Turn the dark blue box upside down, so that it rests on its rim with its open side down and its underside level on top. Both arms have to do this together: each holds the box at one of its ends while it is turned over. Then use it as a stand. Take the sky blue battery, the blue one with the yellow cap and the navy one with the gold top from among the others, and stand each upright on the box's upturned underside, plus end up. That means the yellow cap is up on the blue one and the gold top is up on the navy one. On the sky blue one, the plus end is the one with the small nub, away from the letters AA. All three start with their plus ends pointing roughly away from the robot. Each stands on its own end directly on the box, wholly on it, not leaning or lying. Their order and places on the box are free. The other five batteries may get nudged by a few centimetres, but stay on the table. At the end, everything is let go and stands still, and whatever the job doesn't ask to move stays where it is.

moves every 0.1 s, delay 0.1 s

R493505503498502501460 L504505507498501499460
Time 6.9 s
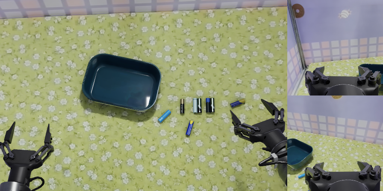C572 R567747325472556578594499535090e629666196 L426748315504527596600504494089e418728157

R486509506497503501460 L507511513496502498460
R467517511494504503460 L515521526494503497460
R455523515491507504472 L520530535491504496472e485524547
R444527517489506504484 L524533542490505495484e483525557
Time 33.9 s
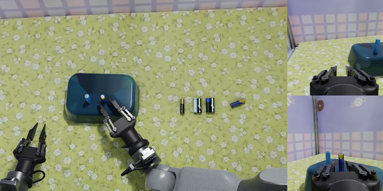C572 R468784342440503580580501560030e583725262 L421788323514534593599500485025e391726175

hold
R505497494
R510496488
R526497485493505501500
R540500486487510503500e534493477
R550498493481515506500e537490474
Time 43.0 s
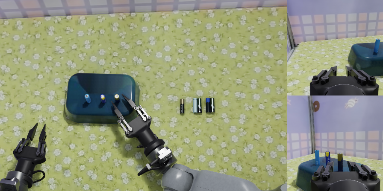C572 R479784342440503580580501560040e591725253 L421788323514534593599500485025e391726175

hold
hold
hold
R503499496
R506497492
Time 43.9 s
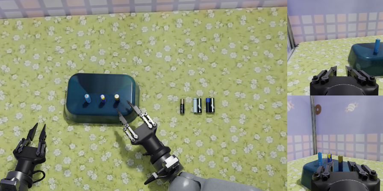C572 R485779332440502580580501560040e599722247 L421788323514534593599500485025e391726175

R523484472
R517489480
R508495490
R503499496e503500493
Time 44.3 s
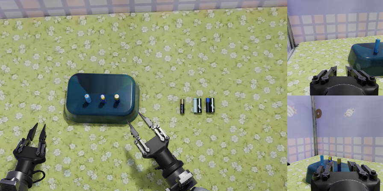C572 R492774324440503580580501560040e606717241 L421788323514534593599500485025e391726175

Re500502495
hold
hold
hold
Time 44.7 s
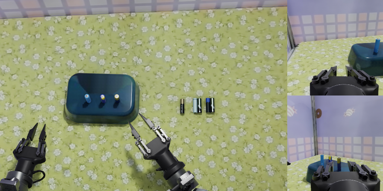C572 R492774324440503580580501560040e607717240 L421788323514534593599500485025e391726175

hold
hold
hold
hold
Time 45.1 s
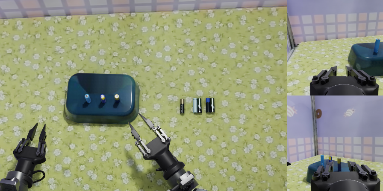C572 R492774323440503580580501560040e607717240 L421788323514534593599500485025e391726175

hold
hold
hold
hold
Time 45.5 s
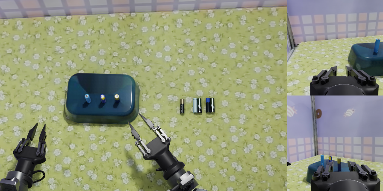C572 R492774323440503580580501560040e607717240 L421788323514534593599500485025e391726175

hold
hold
hold
hold
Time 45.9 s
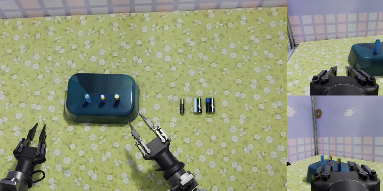C572 R492774323440503580580501560040e607717240 L421788323514534593599500485025e391726175

done
